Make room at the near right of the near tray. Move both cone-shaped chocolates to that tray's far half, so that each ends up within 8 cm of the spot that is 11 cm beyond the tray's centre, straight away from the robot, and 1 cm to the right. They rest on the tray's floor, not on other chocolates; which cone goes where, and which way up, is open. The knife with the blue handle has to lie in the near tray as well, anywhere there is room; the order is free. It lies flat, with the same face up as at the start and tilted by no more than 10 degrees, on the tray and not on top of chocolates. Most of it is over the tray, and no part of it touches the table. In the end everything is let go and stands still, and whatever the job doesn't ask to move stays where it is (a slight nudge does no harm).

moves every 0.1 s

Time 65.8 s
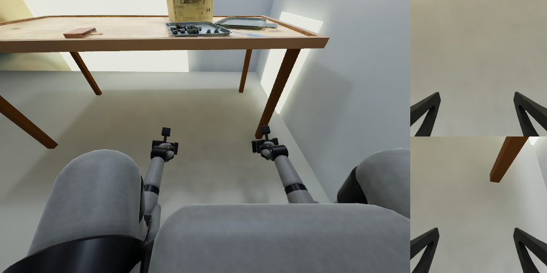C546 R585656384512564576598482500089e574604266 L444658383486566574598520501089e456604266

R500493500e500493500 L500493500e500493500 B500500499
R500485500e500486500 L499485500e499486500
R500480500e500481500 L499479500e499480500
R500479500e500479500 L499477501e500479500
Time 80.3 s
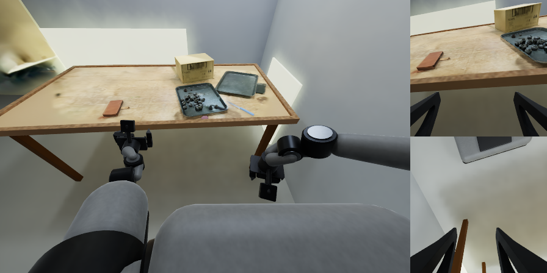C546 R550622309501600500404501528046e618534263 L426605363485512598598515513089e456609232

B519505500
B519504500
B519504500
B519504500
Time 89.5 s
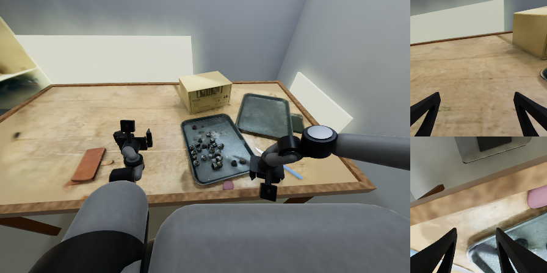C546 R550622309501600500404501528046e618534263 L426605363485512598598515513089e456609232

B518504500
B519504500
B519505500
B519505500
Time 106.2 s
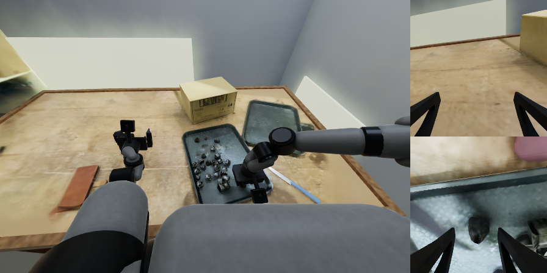C546 R539634312502600500401502486050e607537281 L426605363485512598598515513089e456609232

R498509499
R498508499
R498507498
R498507499
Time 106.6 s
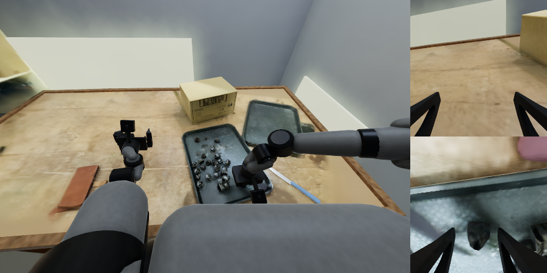C546 R539636312502600500401502486050e607538282 L426605363485512598598515513089e456609232

R498507499
R498507499
R500500500
hold
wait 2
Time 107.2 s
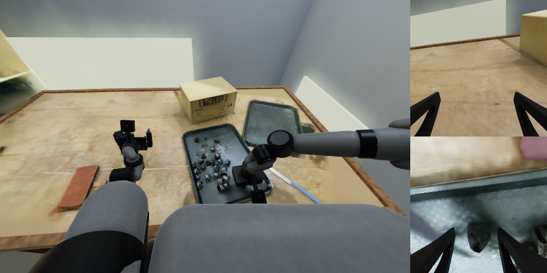C546 R539637312502600500401502486050e607539282 L426605363485512598598515513089e456609232

R498500500500500500460
R499500500500500500460
R500500500500500500472
R500500500500500500483
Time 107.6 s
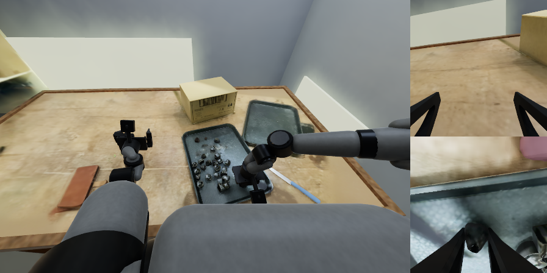C546 R539637312502600500401502486026e607538282 L426605363485512598598515513089e456609232

R500493500500500500483
R500486500500500500483
R500472500
R501462501
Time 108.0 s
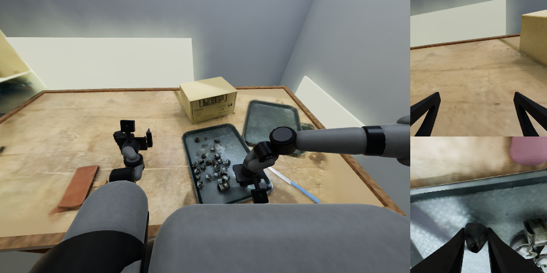C546 R539631311501600499401501486026e607536281 L426605363485512598598515513089e456609232

R502473504
R503490504
R502499499
R502499499
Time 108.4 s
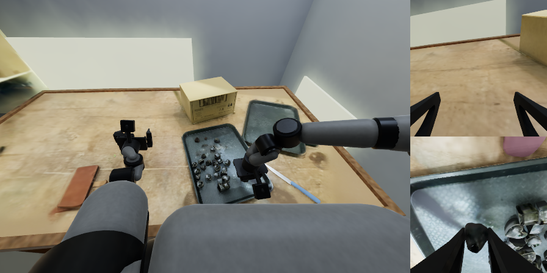C546 R538626312501600501401501486026e608532280 L426605363485512598598515513089e456609232

R502499499
R502499499
hold
hold
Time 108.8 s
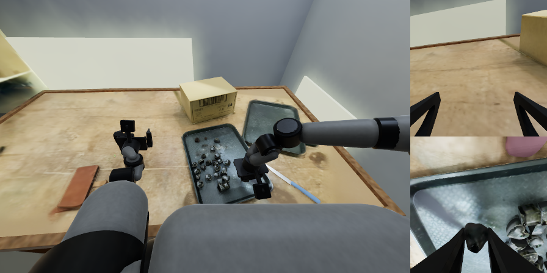C546 R539626312501600501401502486026e608532280 L426605363485512598598515513089e456609232

R498500514500505500490
R495500529500509500490
R491499540501511500490
R491499523500506500490
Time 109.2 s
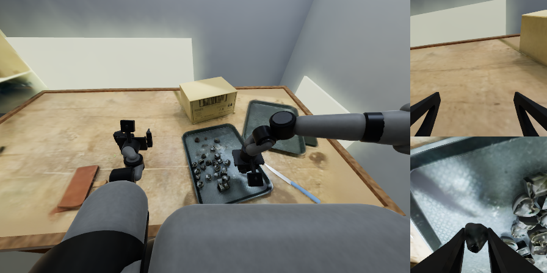C546 R538625322502600501400502498026e605534284 L426605363485512598598515513089e456609232

R490501520500506501490
R491501529500509501490
R490500538500511501490
R491499523500507500490
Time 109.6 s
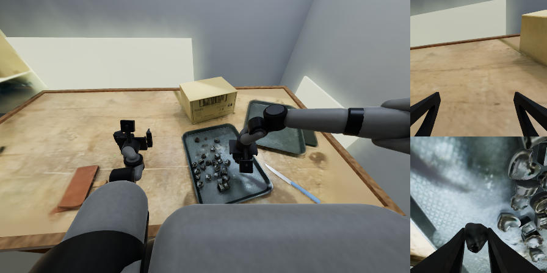C546 R537625334502600500401502510026e601537288 L426605363485512598598515513089e456609232

R490501520500506500490
R489501527500508501490
R489500537500511501490
R492499523500507501490
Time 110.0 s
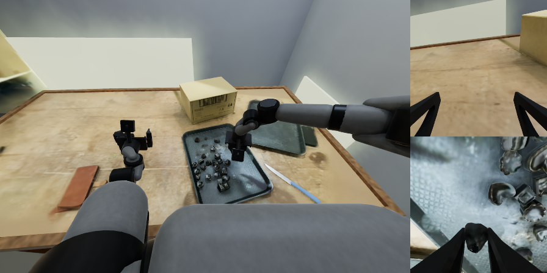C546 R534625345502600500402502521026e597540293 L426605363485512598598515513089e456609232

R489500521500506501490
R489501528500509501490
R487500537500512501490
R490499522500507501490
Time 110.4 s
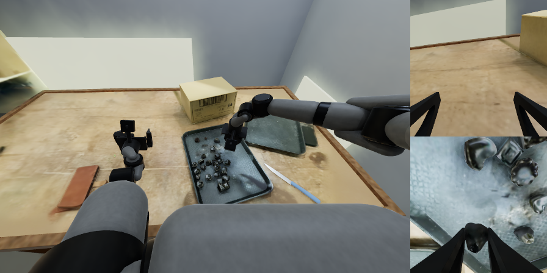C546 R532625357502600500406502534026e591544298 L426605363485512598598515513089e456609232

R489501520500506501490
R488501527500508501490
R488500536500511501490
R489499522500506500490
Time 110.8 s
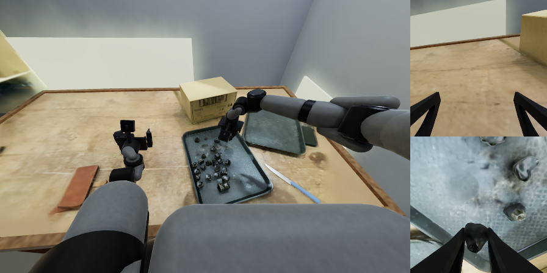C546 R529625367501600500410501545026e584547302 L426605363485512598598515513089e456609232

R489506516500505500490
R492512518500506500490
R493513520500506500490
R493509514500504500490
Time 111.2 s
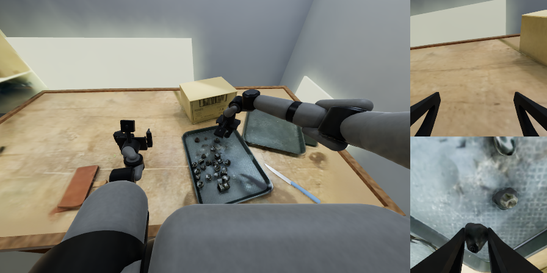C546 R528629374502600499415502552026e577550305 L426605363485512598598515513089e456609232

R492509506
R495511502
R497512501
R497510502
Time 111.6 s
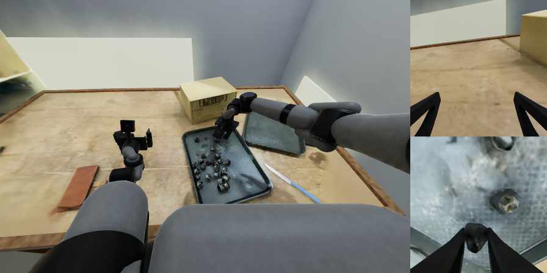C546 R528633375503600498415503552026e574552306 L426605363485512598598515513089e456609232

R495507502
R495507502
R496508502
R497507502
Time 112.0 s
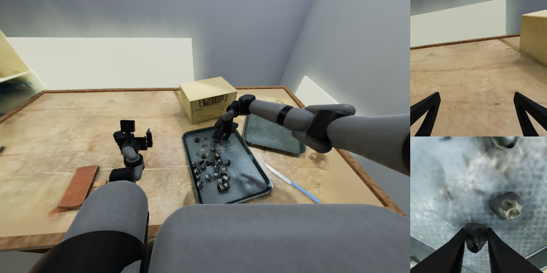C546 R527636375503600498415503552026e572553306 L426605363485512598598515513089e456609232

R496503501501499501522
R496500502501499501522
R496499502501500501518
R496500502
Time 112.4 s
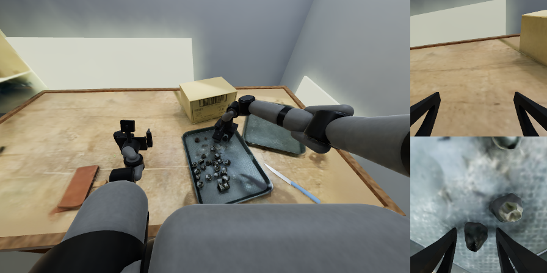C546 R527636375502600498415503552046e572554306 L426605363485512598598515513089e456609232

R497500502
R498500501
hold
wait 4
R502478498
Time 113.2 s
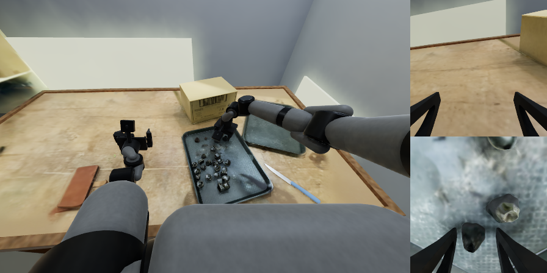C546 R526636375501600499415502553046e573553306 L426605363485512598598515513089e456609232

R504457496
R516462488500493499500
R529481482501488498500
R530498478499488498500
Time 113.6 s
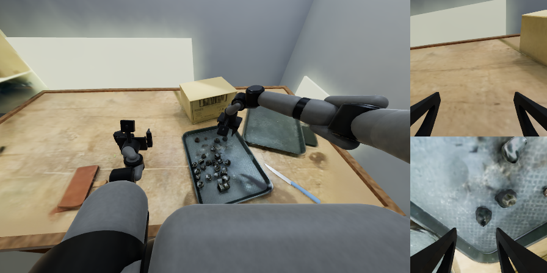C546 R531624370502600501409501542046e582547303 L426605363485512598598515513089e456609232

R529504476499489499500
R526500476500488501500
R526500474499487500500
R530499476500488499500
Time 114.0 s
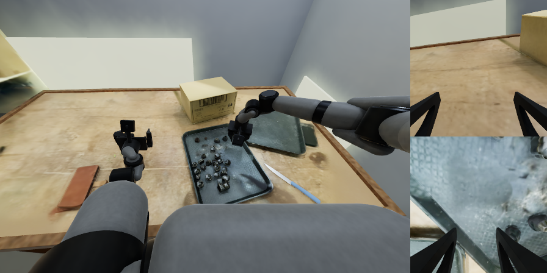C546 R541626360500600499404501527046e592544297 L426605363485512598598515513089e456609232

R530498476501488499500
R529499476500488499500
R530499476500488499500
R530499476500487499500
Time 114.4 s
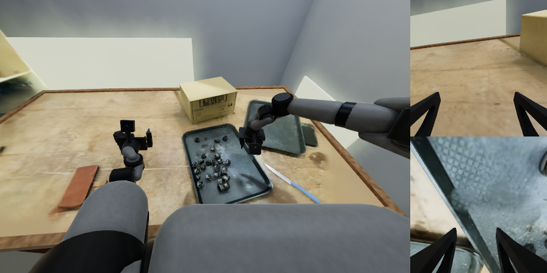C546 R551627350500600499400500510046e600540291 L426605363485512598598515513089e456609232

R528499475500487499500
R529500476500488499500
R529500474500487499500
R529501474500488499500
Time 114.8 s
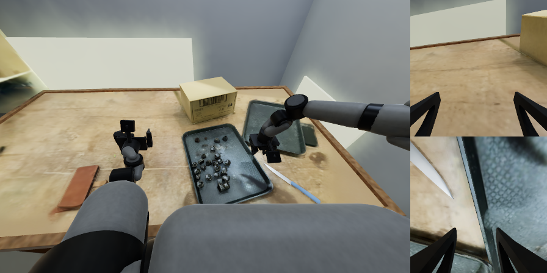C546 R561626342501600501400501491046e606536284 L426605363485512598598515513089e456609232

R528503471499488499500
R528504470498488499500
R528503471498488499500
R528503471499488499500
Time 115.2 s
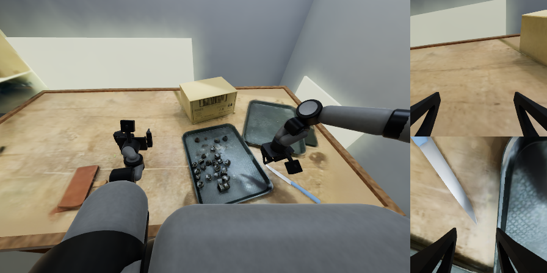C546 R571627331501600501404501473046e612533277 L426605363485512598598515513089e456609232

R528502471499488500500
R528502472499488500500
R529501473499488499500
R528501472499488499500
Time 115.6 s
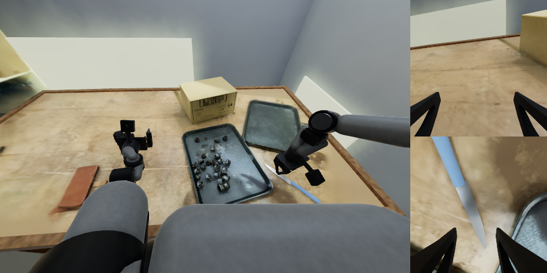C546 R581628321501600501410501456046e616530268 L426605363485512598598515513089e456609232

R526501474499490499500
R518501482499494499500
R513501484499495500500
R512501485499494500500
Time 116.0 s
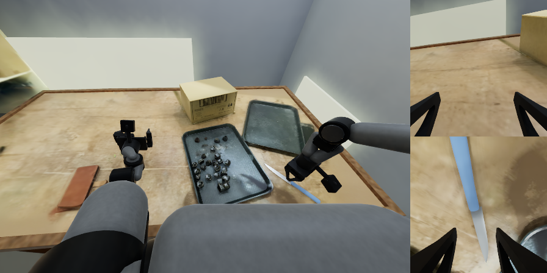C546 R588628315501600501416502446046e618527262 L426605363485512598598515513089e456609232

R513501485499495500500
R511502488499496500500
R507501489499497500500
R506501490499497500500
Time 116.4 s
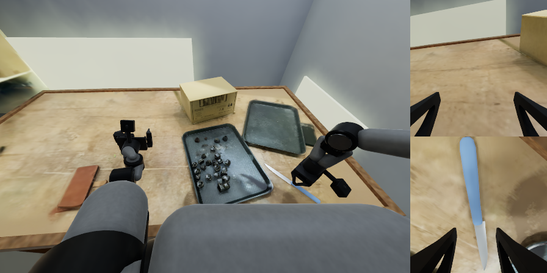C546 R592629311501600501419501441046e618525259 L426605363485512598598515513089e456609232

R505500491
R506500492500498500500
R505501491500497500500
R505501492
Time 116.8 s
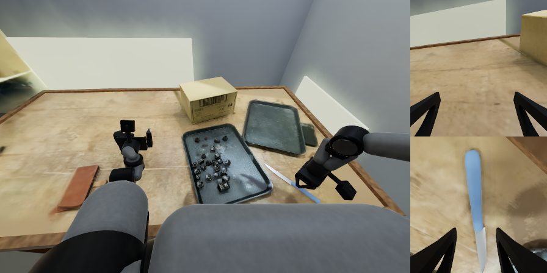C546 R594629309501600501421502439046e618524257 L426605363485512598598515513089e456609232

R503501494
R501500497
R500500497
R500500497
R500500497
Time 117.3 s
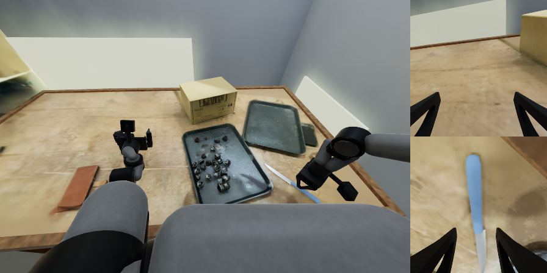C546 R595629309501600501421502438046e618524256 L426605363485512598598515513089e456609232

R500500497
hold
hold
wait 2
R500502501500498500500
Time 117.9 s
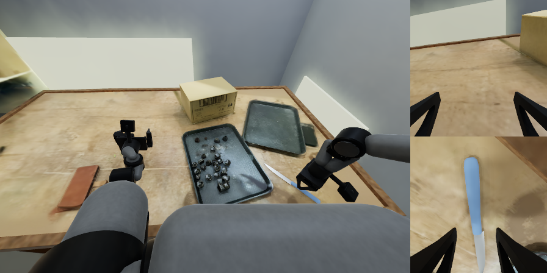C546 R595629308501600501421502438046e618524256 L426605363485512598598515513089e456609232

R500505501500496500500
R499506501500497500500
R498507500499497500500
R498508502500496500500
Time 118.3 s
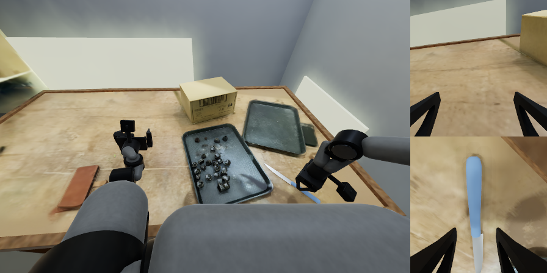C546 R595631308502600501425502434046e619525257 L426605363485512598598515513089e456609232

R499507501500497500500
R499507500
R499507501
R500506501
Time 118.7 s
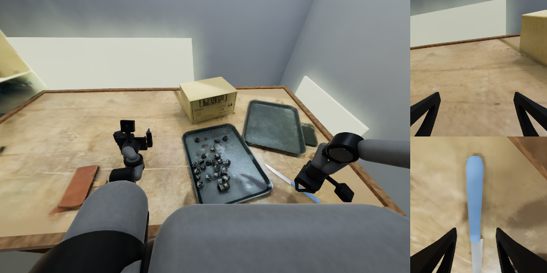C546 R594633308501600501426501433046e619527258 L426605363485512598598515513089e456609232

R500507501
R501508502
R500507501
R499506501e496499506
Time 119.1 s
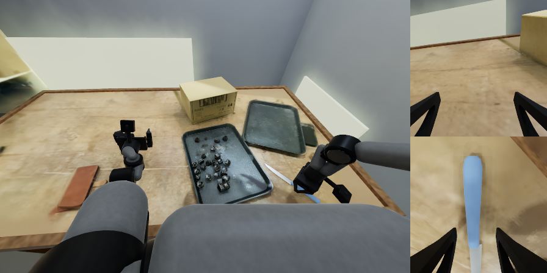C546 R594636307500600499426500433046e619528259 L426605363485512598598515513089e456609232

R500507502e496499507
R501503508
R500502508
R500500500500500500500
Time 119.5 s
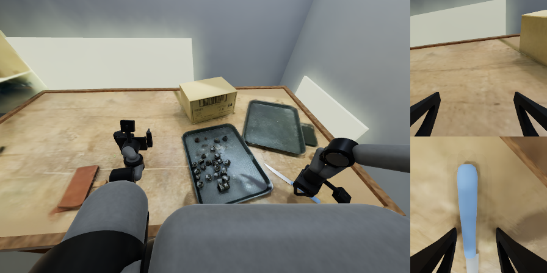C546 R594638306501600498426499433046e618528260 L426605363485512598598515513089e456609232

R500500500
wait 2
R500500501500500500460
R500500501500500500460
R500500501500500500467
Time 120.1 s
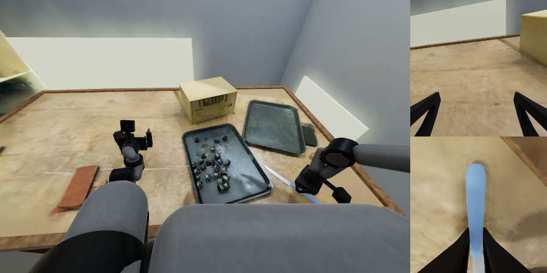C546 R594638306501600498426500433015e618527260 L426605363485512598598515513089e456609232

R499499501500500500486
R500492501500500500486
R500485501500500500486
R501468502
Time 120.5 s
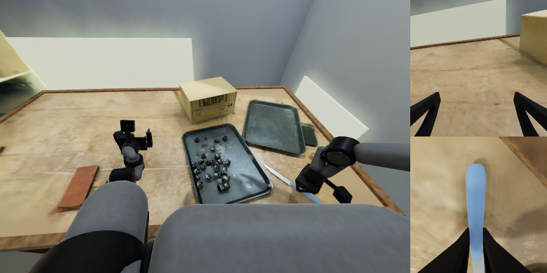C546 R594635306501600498426499432015e618526259 L426605363485512598598515513089e456609232

R502455502
R503468502
R503487501
R500498498
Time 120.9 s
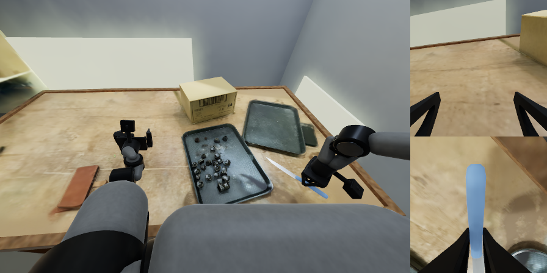C546 R595625307501600500427501432015e617520255 L426605363485512598598515513089e456609232

R500498498
R500498498
R500498499
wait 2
R486499506500504500490
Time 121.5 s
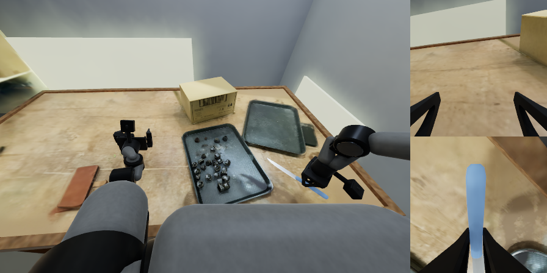C546 R594625306501600498425499434015e617521256 L426605363485512598598515513089e456609232

R473500513500508500490
R465500522502508500490
R477499516502505500490
R480499515502505499490
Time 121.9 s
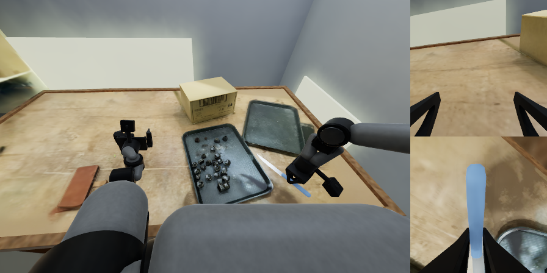C546 R582626310499600497418497442015e616525263 L426605363485512598598515513089e456609232

R478498520502508498490
R466498524502508499490
R477497517502504499490
R479497516502505499490
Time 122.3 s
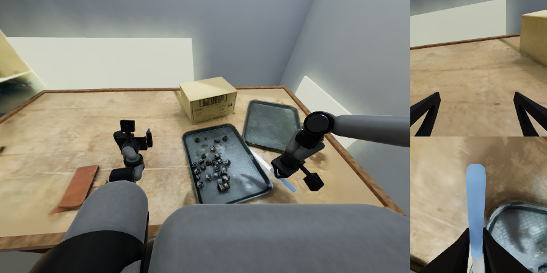C546 R572626316500600497413498451015e614528270 L426605363485512598598515513089e456609232

R475498519502508499490
R466498523502509500490
R476498517502505500490
R479498516502505499490
